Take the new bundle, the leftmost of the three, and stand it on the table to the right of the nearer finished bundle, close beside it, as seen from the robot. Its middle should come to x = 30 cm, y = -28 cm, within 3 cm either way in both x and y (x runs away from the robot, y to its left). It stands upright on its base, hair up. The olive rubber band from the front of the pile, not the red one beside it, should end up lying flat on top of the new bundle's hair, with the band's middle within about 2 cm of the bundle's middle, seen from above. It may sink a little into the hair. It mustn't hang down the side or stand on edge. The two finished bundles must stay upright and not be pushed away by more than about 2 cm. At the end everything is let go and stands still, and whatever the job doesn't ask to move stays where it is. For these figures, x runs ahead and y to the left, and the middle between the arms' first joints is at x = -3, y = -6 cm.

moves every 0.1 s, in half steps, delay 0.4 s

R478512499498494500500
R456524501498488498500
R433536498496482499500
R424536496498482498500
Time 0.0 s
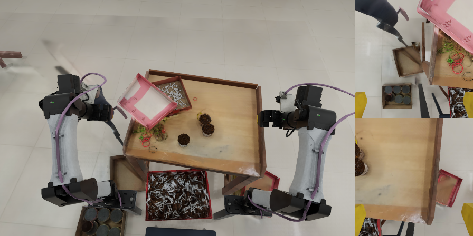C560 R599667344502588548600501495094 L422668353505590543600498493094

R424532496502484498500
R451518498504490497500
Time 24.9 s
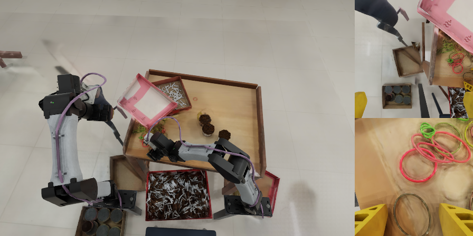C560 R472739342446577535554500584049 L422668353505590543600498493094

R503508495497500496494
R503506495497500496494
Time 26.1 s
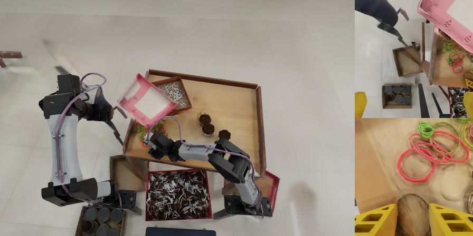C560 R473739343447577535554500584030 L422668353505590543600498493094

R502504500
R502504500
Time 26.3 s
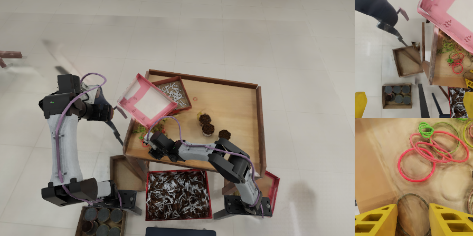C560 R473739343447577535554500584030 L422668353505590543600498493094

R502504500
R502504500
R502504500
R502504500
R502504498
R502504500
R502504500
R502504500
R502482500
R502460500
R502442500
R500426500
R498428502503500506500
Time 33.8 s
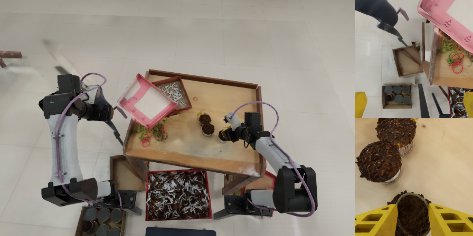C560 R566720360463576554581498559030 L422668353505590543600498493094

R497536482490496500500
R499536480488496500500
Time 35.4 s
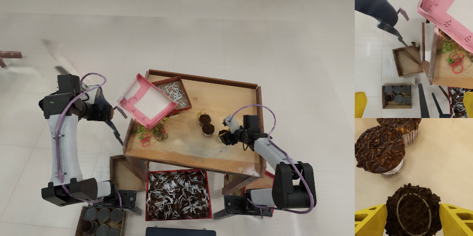C560 R566725358461577550579500561051 L422668353505590543600498493094

hold
R502478500
R502456498
R512426486
R523398480506500499500
R530396469508500501500
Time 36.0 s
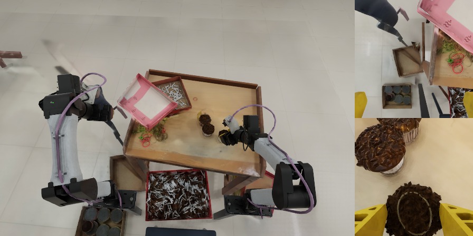C560 R566725358461578549580501561051 L422668353505590543600498493094

R530412457
R521436452500494500500
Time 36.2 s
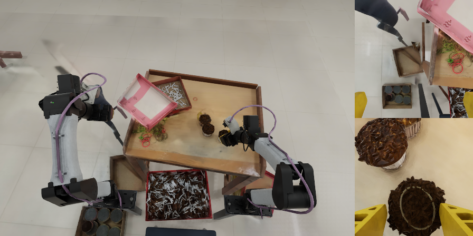C560 R566725356462579547580503560051 L422668353505590543600498493094

R516448457498492498500
R506462473500490500500
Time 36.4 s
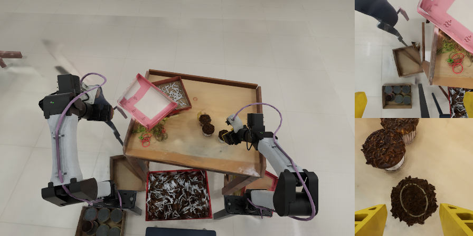C560 R569717355463578550581501558051 L422668353505590543600498493094

R500470486502492500500
R495478495504492499500
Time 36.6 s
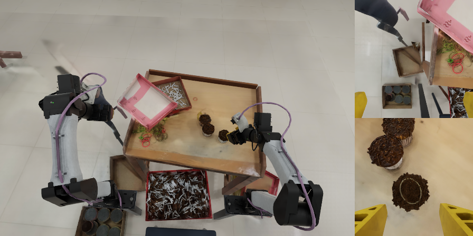C560 R572711352463577551582501557051 L422668353505590543600498493094

R494476501506494499500
R495474507510494498500
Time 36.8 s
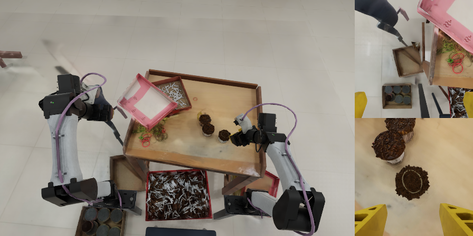C560 R574708349463578550582502557051 L422668353505590543600498493094

R495472509510494498500
R495476507510496498500
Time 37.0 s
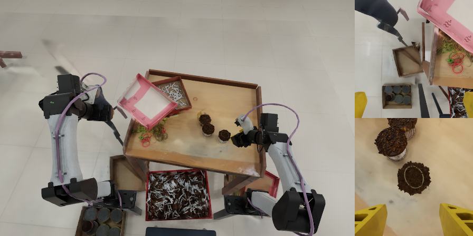C560 R574708348462579548581503558051 L422668353505590543600498493094

R497482505506496499500
R498494500
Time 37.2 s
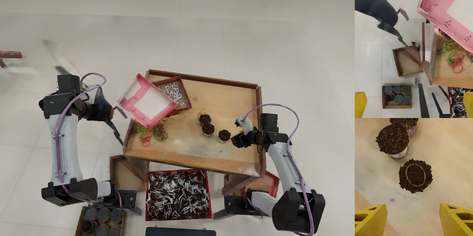C560 R574708347462580547581504558051 L422668353505590543600498493094

hold
hold
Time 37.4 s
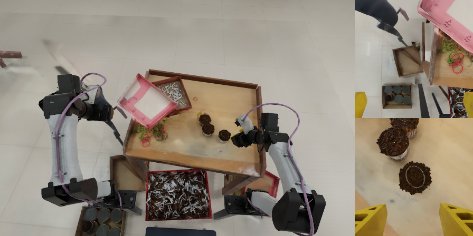C560 R574706348462579549581502559051 L422668353505590543600498493094

hold
hold
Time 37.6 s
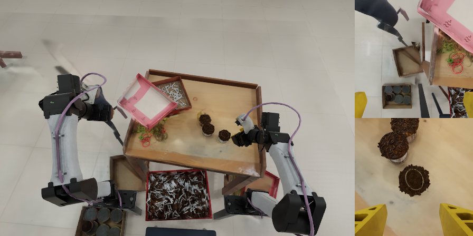C560 R574705348462578550580501560051 L422668353505590543600498493094

hold
hold
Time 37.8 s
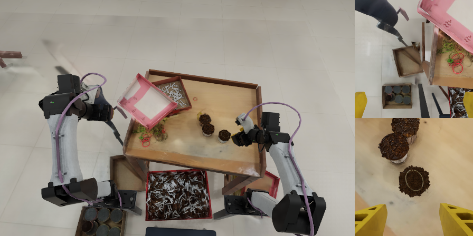C560 R574705348462578550580501560051 L422668353505590543600498493094

hold
hold
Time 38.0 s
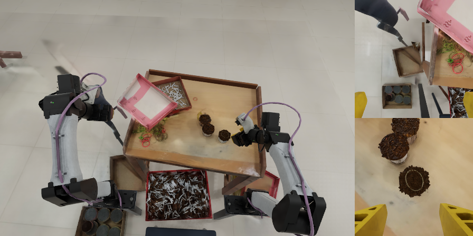C560 R574705348462578550580501560051 L422668353505590543600498493094

hold
hold
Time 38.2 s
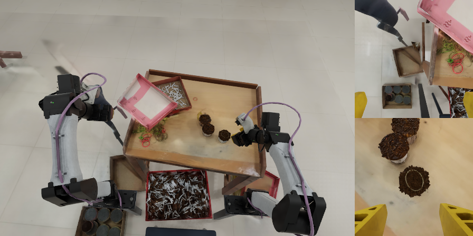C560 R574705348462578550580501560051 L422668353505590543600498493094

hold
hold
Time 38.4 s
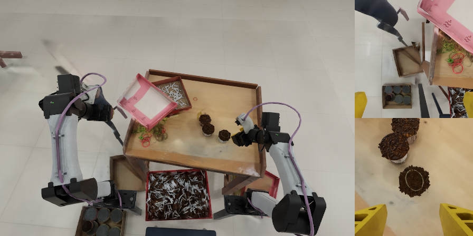C560 R574705348462578550580501560051 L422668353505590543600498493094

hold
hold
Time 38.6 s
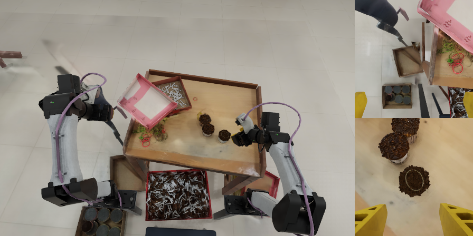C560 R574705348462578550580501560051 L422668353505590543600498493094

done
